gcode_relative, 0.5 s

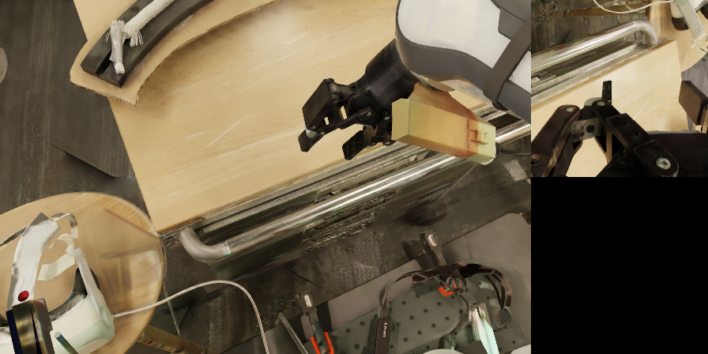R 348 59 152, -3 57 -82, 29 79 53, 64. Camera 149 226 798, 28 -12 -95, -39 -92 0

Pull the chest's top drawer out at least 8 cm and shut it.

G91 G1 X-17.1 Y-10.7 Z1.5 A17.5 B7.2 C-3.8 S41.8
